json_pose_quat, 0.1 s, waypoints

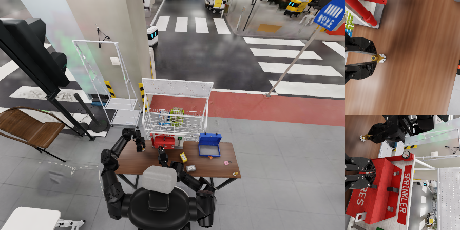R 458 65 237, 88 28 -37, 31 -95 0, 0. L 505 258 105, -1 1 -100, -22 97 1, 15. Camera -45 -56 1357, 62 2 -79, 5 -100 1
{"right": {"position": [0.458, 0.065, 0.237], "rotation": [0.087, -0.818, -0.127, -0.554], "gripper": 0.000}, "left": {"position": [0.505, 0.258, 0.105], "rotation": [0.005, 0.112, -0.994, -0.003], "gripper": 0.015}}

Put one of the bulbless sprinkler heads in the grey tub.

{"right": {"position": [0.459, 0.065, 0.237], "rotation": [0.087, -0.818, -0.128, -0.554]}, "left": {"position": [0.508, 0.259, 0.127], "rotation": [-0.002, 0.113, -0.994, 0.000], "gripper": 0.000}}
